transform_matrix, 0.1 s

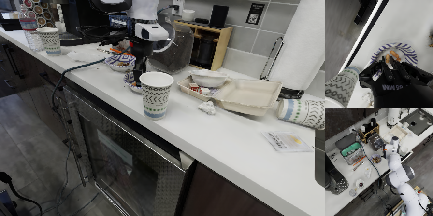R 582 -301 18, -3 0 -100, 81 59 -2, 26. Camera 200 -692 299, 67 49 -56, 64 -77 9
matrix: -0.592 0.805 -0.027 0.582 0.806 0.593 -0.002 -0.301 0.015 -0.023 -1.000 0.018; gripper: 0.026

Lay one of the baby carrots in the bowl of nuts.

matrix: -0.606 0.795 -0.004 0.587 0.795 0.606 0.003 -0.304 0.005 -0.001 -1.000 0.016; gripper: 0.000
